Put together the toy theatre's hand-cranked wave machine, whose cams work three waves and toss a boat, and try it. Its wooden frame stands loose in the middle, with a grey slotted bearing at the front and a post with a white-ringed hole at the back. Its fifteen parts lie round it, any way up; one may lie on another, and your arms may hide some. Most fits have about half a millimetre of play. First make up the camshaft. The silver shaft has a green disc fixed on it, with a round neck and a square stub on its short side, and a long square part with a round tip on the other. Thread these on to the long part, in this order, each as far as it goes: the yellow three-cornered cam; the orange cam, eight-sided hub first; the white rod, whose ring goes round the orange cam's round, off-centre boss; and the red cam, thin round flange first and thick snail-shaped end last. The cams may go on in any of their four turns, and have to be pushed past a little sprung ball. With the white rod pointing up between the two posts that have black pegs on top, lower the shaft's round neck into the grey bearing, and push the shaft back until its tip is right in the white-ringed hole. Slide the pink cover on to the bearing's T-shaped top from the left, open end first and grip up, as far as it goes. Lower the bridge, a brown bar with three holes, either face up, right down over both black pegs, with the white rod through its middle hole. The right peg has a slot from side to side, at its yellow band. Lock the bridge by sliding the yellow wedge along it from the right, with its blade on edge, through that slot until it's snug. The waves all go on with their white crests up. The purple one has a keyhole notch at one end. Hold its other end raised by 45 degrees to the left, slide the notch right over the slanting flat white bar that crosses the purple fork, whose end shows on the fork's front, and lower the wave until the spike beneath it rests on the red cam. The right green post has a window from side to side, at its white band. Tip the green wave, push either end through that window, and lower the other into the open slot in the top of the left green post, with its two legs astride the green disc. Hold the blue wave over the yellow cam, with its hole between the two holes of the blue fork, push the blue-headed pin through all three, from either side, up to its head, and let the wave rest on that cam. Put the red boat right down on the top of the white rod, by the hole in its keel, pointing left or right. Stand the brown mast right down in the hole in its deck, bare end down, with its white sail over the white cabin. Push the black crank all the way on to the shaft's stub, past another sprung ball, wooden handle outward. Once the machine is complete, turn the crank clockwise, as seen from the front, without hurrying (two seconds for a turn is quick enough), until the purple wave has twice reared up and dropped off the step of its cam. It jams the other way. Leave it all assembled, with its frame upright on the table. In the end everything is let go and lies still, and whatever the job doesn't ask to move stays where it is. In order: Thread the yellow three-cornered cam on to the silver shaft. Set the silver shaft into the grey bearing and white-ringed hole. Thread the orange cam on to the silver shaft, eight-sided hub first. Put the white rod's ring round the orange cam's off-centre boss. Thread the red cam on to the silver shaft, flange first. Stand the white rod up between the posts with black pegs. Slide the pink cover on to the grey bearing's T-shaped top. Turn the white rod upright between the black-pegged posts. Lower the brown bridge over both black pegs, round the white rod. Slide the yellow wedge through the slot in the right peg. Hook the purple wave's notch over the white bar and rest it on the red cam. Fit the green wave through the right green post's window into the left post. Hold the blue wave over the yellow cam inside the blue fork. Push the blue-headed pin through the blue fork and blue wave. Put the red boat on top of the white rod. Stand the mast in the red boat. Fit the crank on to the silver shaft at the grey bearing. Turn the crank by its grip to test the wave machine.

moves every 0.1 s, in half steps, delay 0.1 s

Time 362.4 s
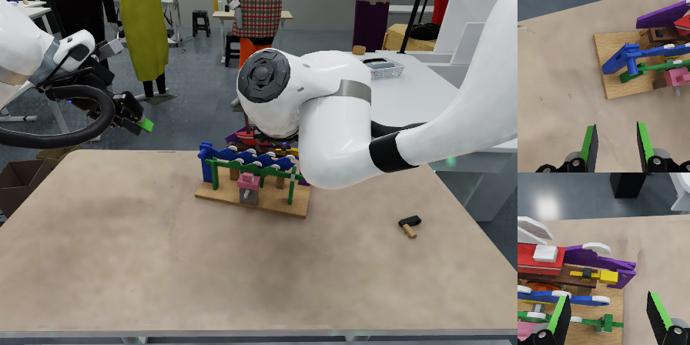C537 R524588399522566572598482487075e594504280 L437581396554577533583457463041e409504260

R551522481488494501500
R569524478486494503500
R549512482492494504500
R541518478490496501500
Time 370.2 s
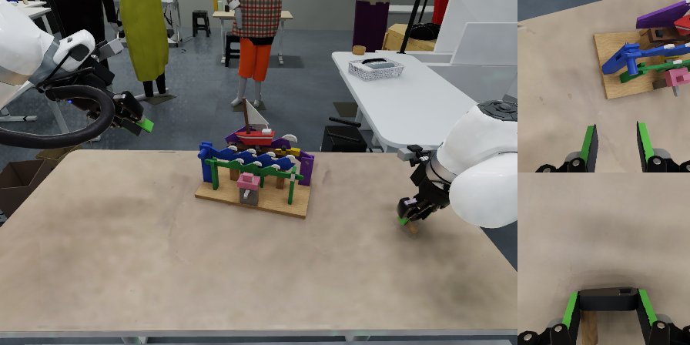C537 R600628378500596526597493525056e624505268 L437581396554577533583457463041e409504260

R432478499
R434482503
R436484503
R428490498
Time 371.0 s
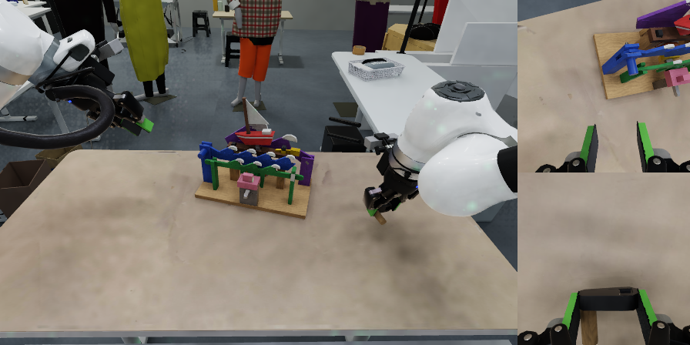C537 R577624378500596526597493525056e621505270 L437581396554577533583457463041e409504260

R454494502
R462492502
R448490499
R420486500
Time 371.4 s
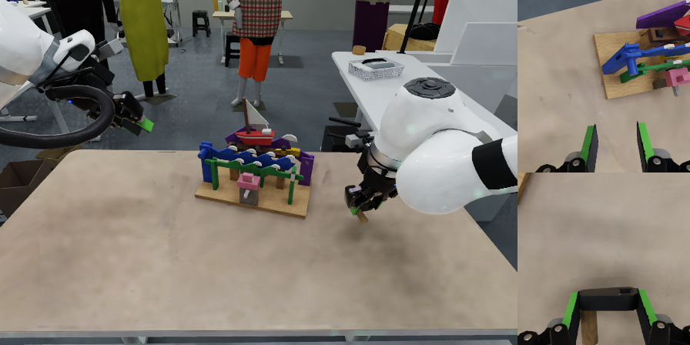C537 R566623378500596526597493525056e617504273 L437581396554577533583457463041e409504260

R454494502
R462492504498506500490
R448488499500512504490
R422486500500514502490
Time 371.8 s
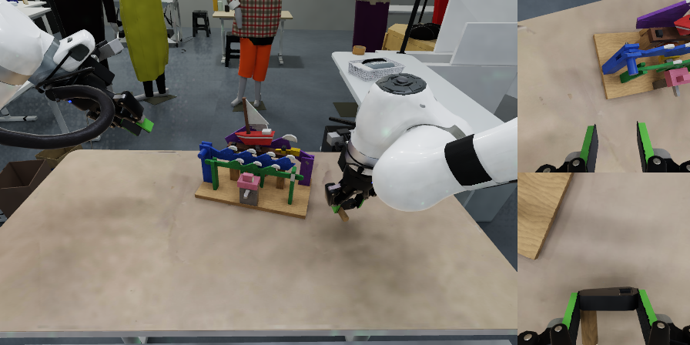C537 R555622378501597526597493522056e612503276 L437581396554577533583457463041e409504260

R452494502500508500490
R462494504500508502490
R448488499500512504490
R422488498500514502490
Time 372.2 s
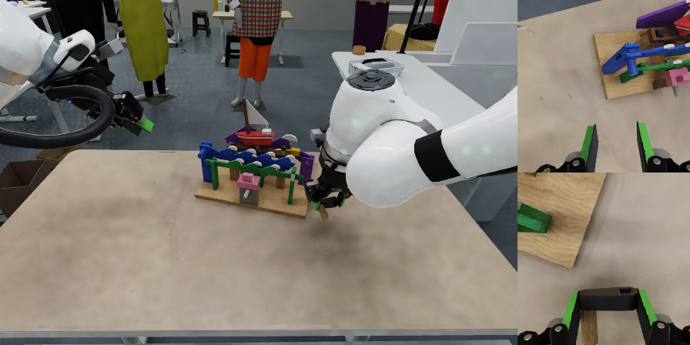C537 R542620378501596526599495514056e605503280 L437581396554577533583457463041e409504260

R450494501498510500490
R460494504500510502490
R452488502500512504490
R422488498500514502490
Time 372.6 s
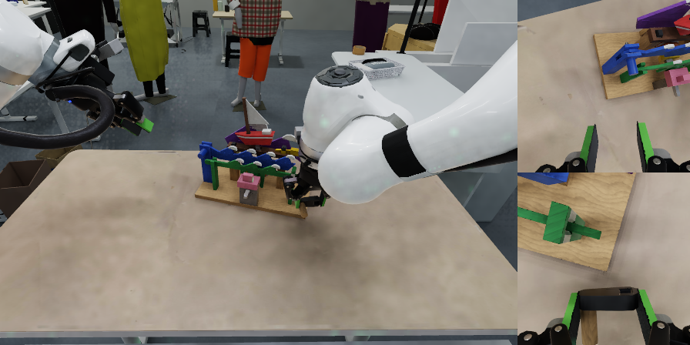C537 R532620378502597526600496506056e599504282 L437581396554577533583457463041e409504260

R450496499500510500490
R458494504500510502490
R452490502500512504490
R424488500500514502490
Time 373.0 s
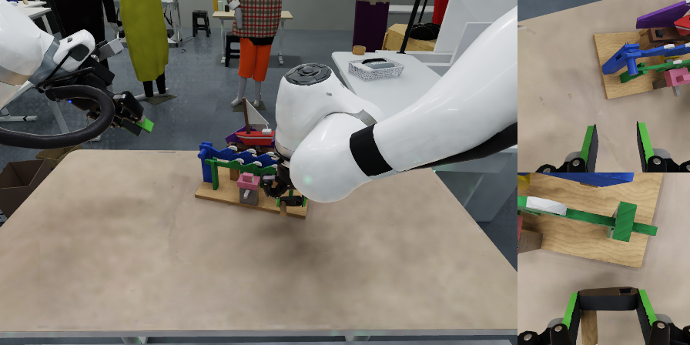C537 R521619377503597526600498498056e593505285 L437581396554577533583457463041e409504260

R450496499500510500490
R456494502500510502490
R450490501500512504490
R424492500502514502490
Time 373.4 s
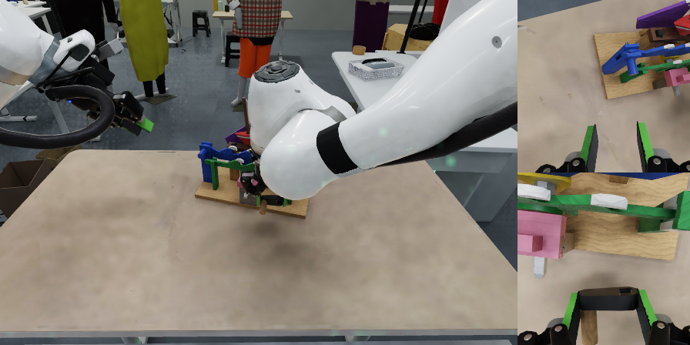C537 R508618377503597525599500489056e585507288 L437581396554577533583457463041e409504260

R452498500500510500490
R462496504500508502490
R460490504500510504490
R444492501500510502490
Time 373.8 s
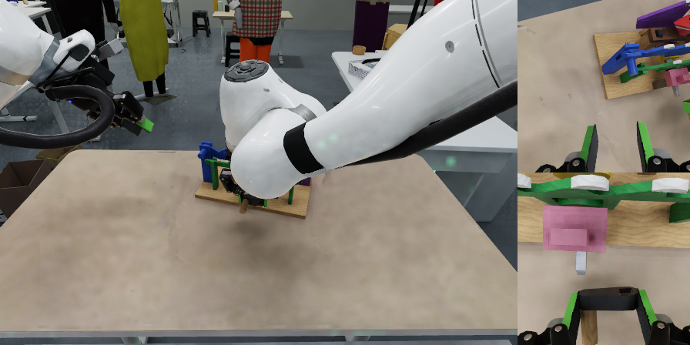C537 R499619377504597525598501482056e579509290 L437581396554577533583457463041e409504260

R454500500500510500490
R472494503500506500490
R488500505
R492506508500502500490
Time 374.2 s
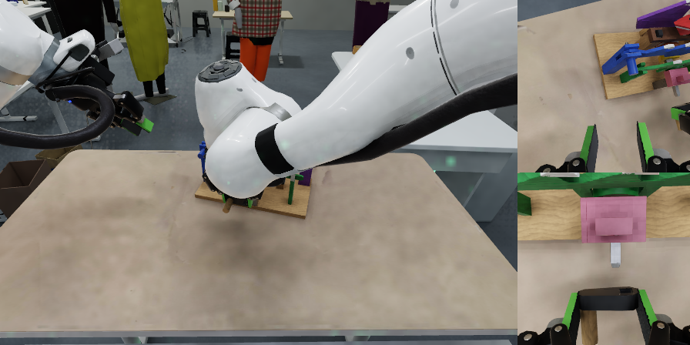C537 R491619378505597525597501477056e573512292 L437581396554577533583457463041e409504260

R495510512
R493506512
R495504510500502502490
R495506512
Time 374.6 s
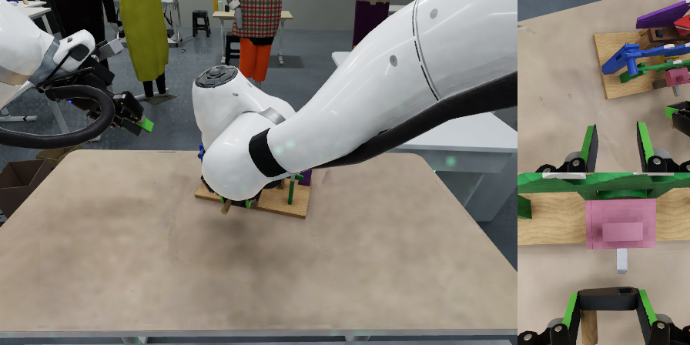C537 R490622379506597525597501476056e571513293 L437581396554577533583457463041e409504260

R495506512
R496500506
R498494502
R498492502
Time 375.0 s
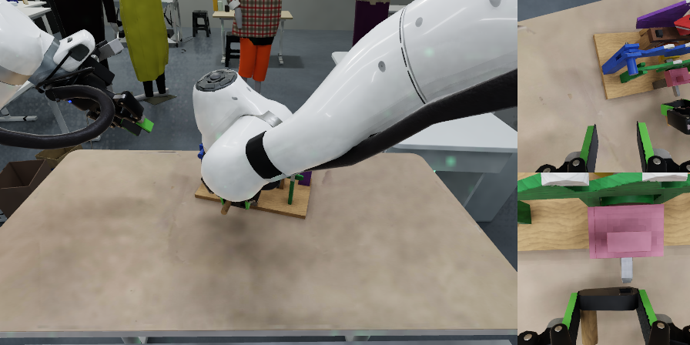C537 R489624381506597525597501476056e570514294 L437581396554577533583457463041e409504260

R498494500
R500494500
R500496500
hold
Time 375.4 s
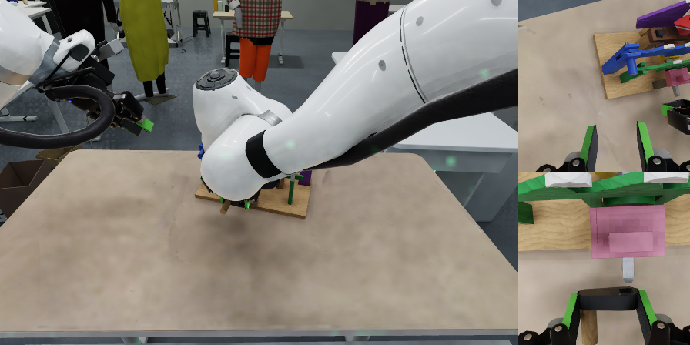C537 R489623381505597525597501476056e570514294 L437581396554577533583457463041e409504260

hold
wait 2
R502498504502502504490
R504498508504502508490
R507498512502500506490
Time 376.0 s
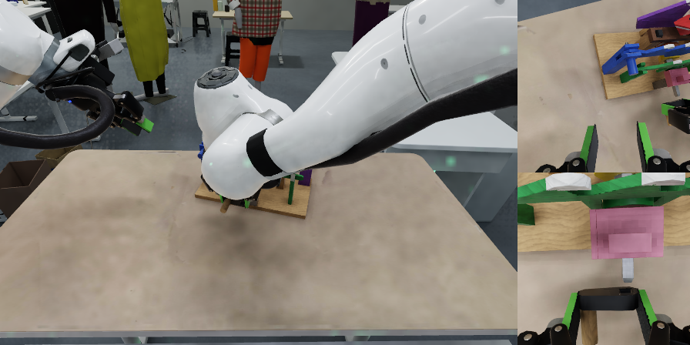C537 R489623382503596526597504475056e570514294 L437581396554577533583457463041e409504260

R507502512
R499500510
R497502512
R499502514
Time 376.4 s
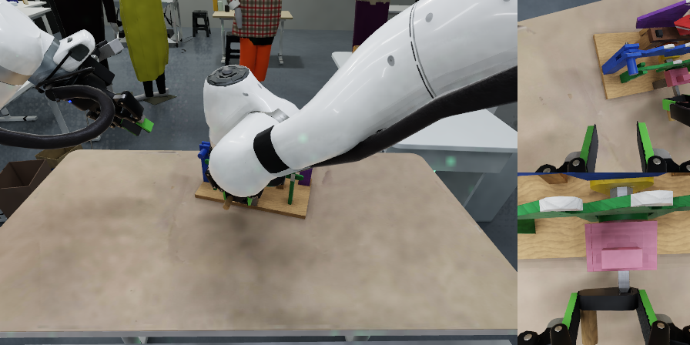C537 R490623383502597526597505475056e571514294 L437581396554577533583457463041e409504260

R501502512
R501500512
R503500516
R503500516
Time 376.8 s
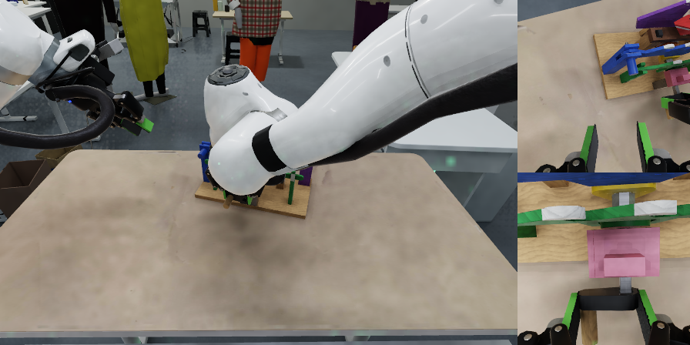C537 R490623385502597526597505475056e571514295 L437581396554577533583457463041e409504260

R503500516
R503500514
R503500514
R503500516
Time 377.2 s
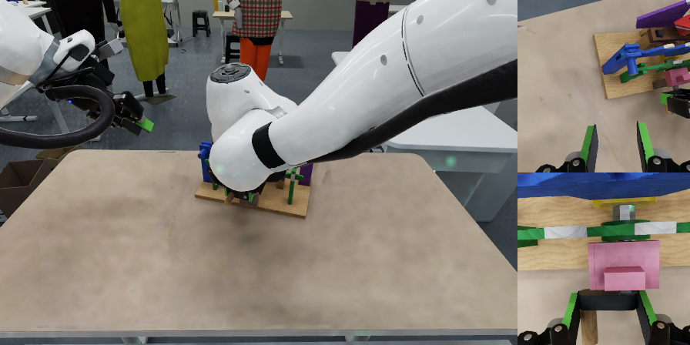C537 R491623387502597526597505475056e570514296 L437581396554577533583457463041e409504260

R503500516
R503500512
R501500510
R503500512
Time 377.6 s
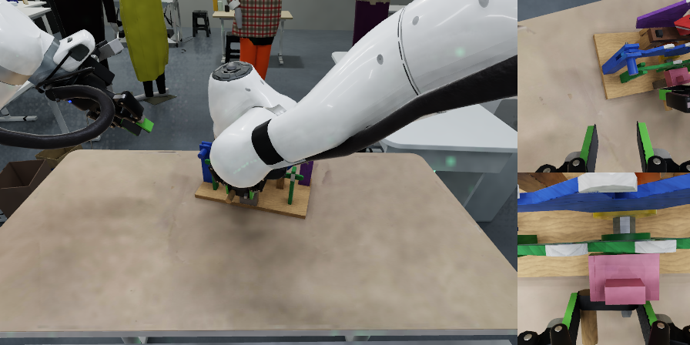C537 R492623389502597526597505475056e570515297 L437581396554577533583457463041e409504260

R503500512
R501500512
R501500512
R501500512
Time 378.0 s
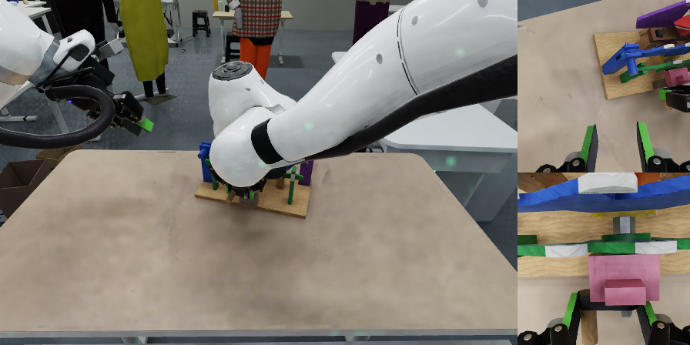C537 R492623389502597525597505475056e570515297 L437581396554577533583457463041e409504260

R501500512
R501500512
R501500512
R501500512
R502500508
R502500504
R502500504502500500514
R502500504502500500510
R502500504502500500510
hold
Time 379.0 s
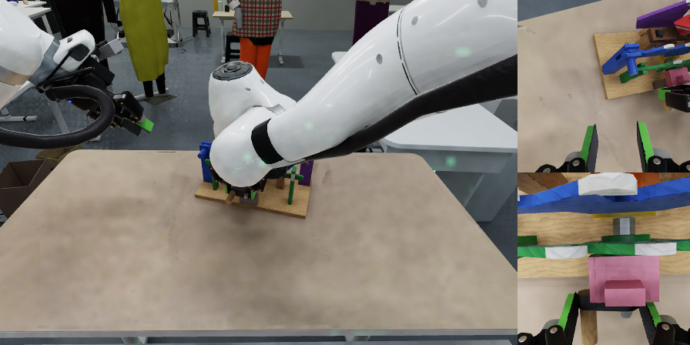C537 R492623389502597525597505475064e570515297 L437581396554577533583457463041e409504260

hold
hold
hold
hold
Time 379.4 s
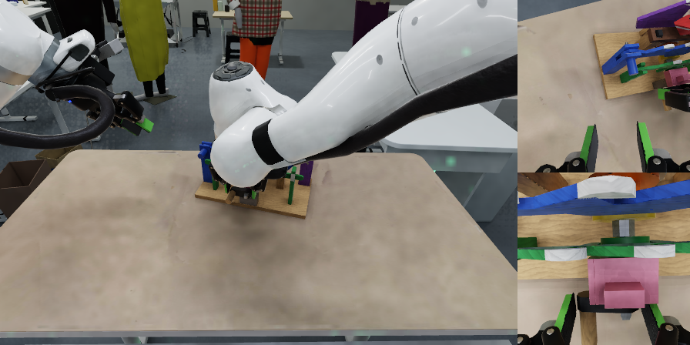C537 R492623390502597526597505475066e570515296 L437581396554577533583457463041e409504260

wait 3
R498474492
R499448486
R488432465502502496500
R476438455506502494500
R470474460516500493464
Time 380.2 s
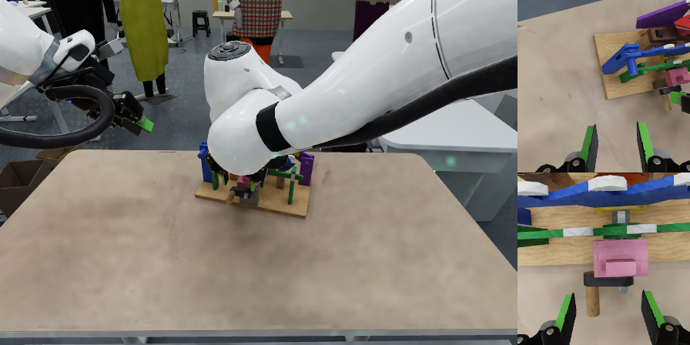C537 R489611383503596528597504475066e573512293 L437581396554577533583457463041e409504260

R481500479520500491464
R492512492518502491467
R490506493514502493477
R492504498512500495487
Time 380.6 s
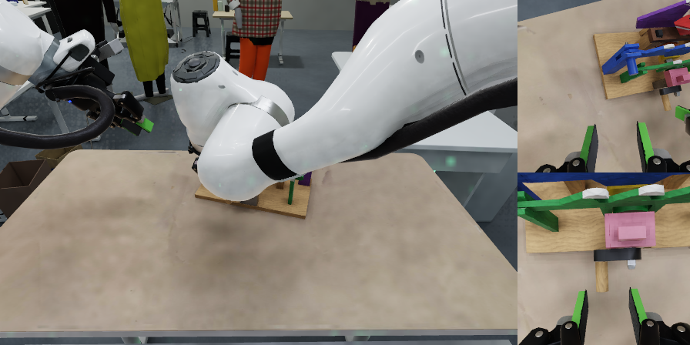C537 R486611380508592539597502475038e573511290 L437581396554577533583457463041e409504260

R496510500510500495500
R494516500510500495500
R492514502510502495500
R494510502508502496500
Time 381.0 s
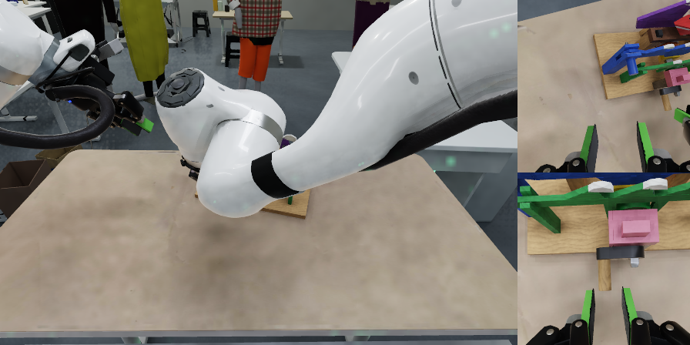C537 R485613379511588546597501475030e571512289 L437581396554577533583457463041e409504260

R498504504
R500498504
hold
hold
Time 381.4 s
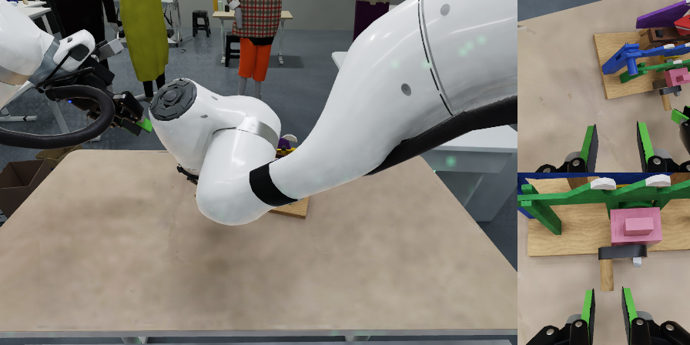C537 R484614379512587549597500475030e570513289 L437581396554577533583457463041e409504260

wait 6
R502518508
R503530514
R501532516
R499522514
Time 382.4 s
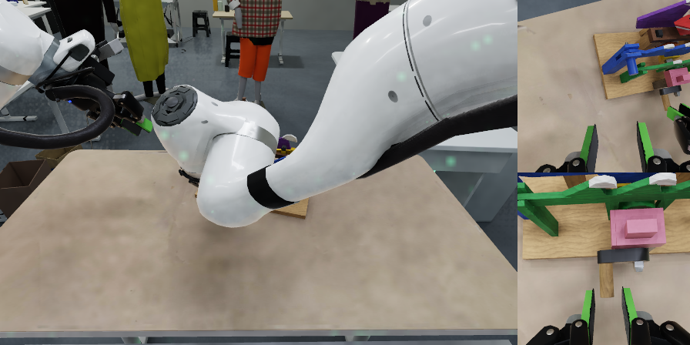C537 R485618381513587548597499475030e568514290 L437581396554577533583457463041e409504260

R501514510
R501516510
R501516510
R501514510
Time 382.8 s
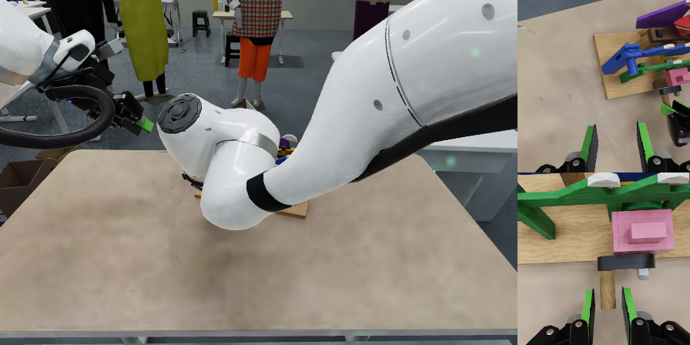C537 R485622383513587548597500475030e566515292 L437581396554577533583457463041e409504260

R502512508
R500512508
R500510506
R500504506
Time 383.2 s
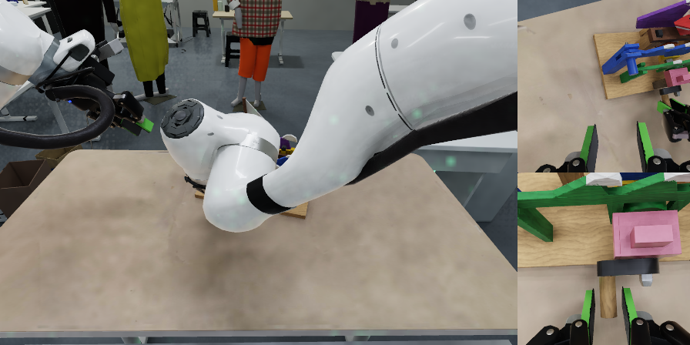C537 R485624384513587548597500475030e565516292 L437581396554577533583457463041e409504260

R500502504
R500500502500498502470
R500500500500498500470
R500500500500500500473
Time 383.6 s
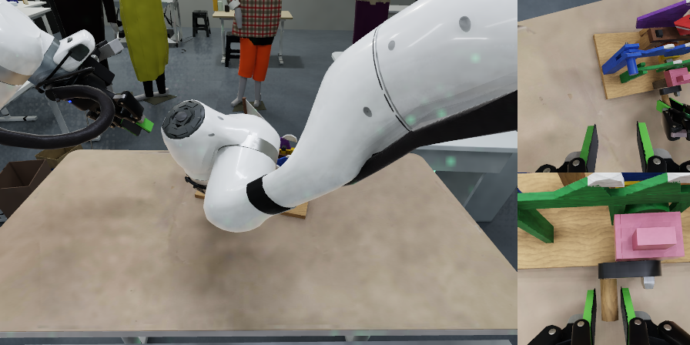C537 R485624385513587548597500475022e565516293 L437581396554577533583457463041e409504260

R500500500500500500483
R500500500500500500485
R500500500500500500485
R500500500500500500485
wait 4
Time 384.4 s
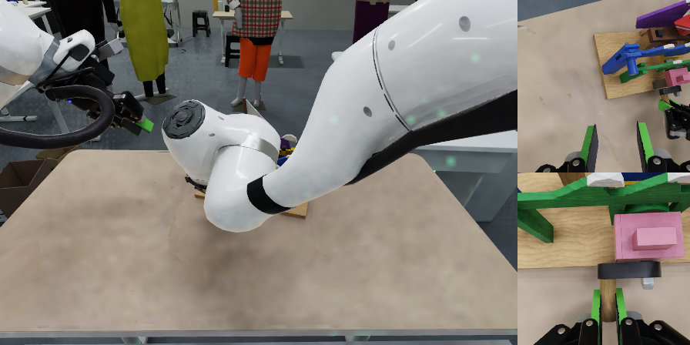C537 R485624384513587548597500475015e565516293 L437581396554577533583457463041e409504260

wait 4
R500490500
R498482500
R508468498
R514462497
R526464493
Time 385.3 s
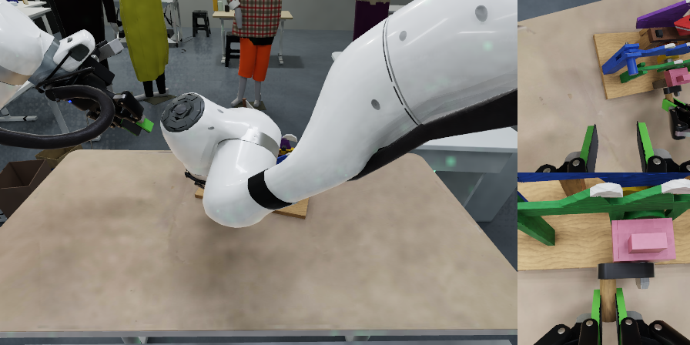C537 R487619384513587548597500475015e568514292 L437581396554577533583457463041e409504260

R532470492
R539482490
R541490488
R543502488
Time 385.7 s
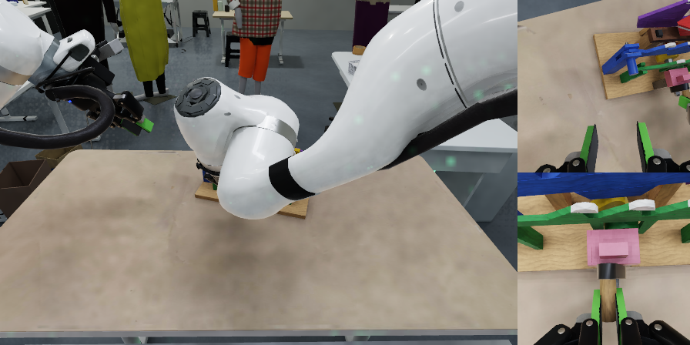C537 R494615382513587548597499475015e575511289 L437581396554577533583457463041e409504260

R541510490
R537522490
R532528492
R524538493
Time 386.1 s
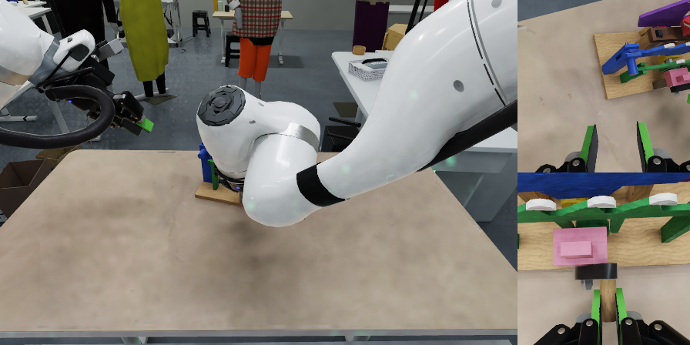C537 R501619380513587548597500475015e579509288 L437581396554577533583457463041e409504260

R516540497
R506544500
R498546502
R486544505
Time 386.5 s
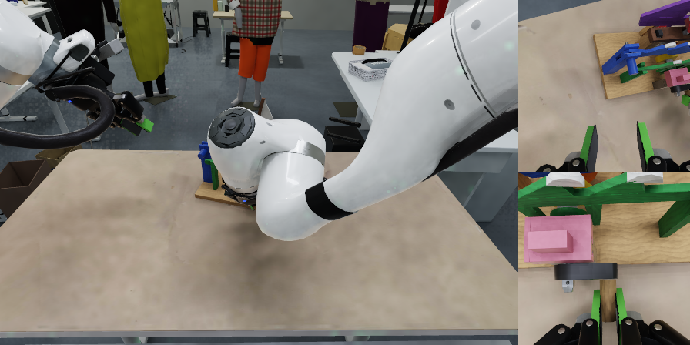C537 R502626380512587548597500475015e577510289 L437581396554577533583457463041e409504260

R478540507
R469530510
R463524510
R459512510
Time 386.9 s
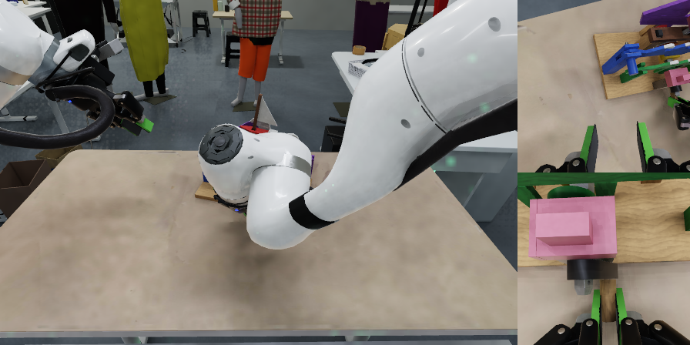C537 R496633382512587549597500475015e570514292 L437581396554577533583457463041e409504260

R457502510
R459490510
R461482510
R470472508
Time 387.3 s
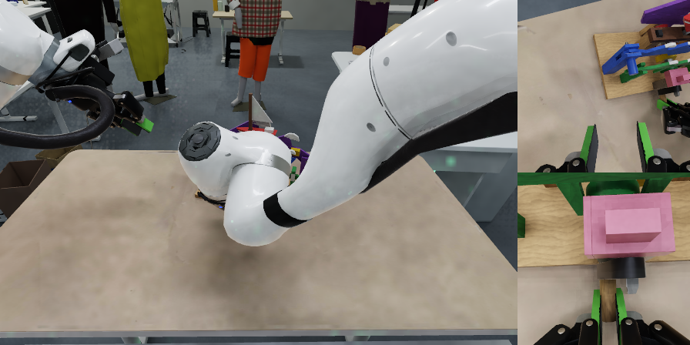C537 R489632384512587548597500475015e566516294 L437581396554577533583457463041e409504260

R476466507
R486462503
R492458502
R504456498
